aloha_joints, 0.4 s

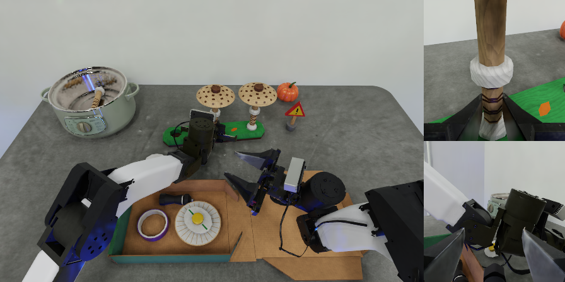R joints 12 113 38 90 -53 10, 379 -84 163, 42 90 14, 91 -42 0, 57. L joints -34 149 112 20 -18 -4, 614 -43 61, 92 -25 -31, -26 -97 -1, 18. Camera 73 -34 605, 65 0 -76, 0 -100 0
[-0.591, 2.605, 1.955, 0.358, -0.318, -0.064, 0.21, 0.208, 1.977, 0.667, 1.574, -0.924, 0.177, 0.64]

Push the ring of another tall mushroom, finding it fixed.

[-0.584, 2.425, 1.854, 0.318, -0.265, -0.045, 0.00, 0.207, 1.982, 0.667, 1.573, -0.926, 0.181, 0.65]
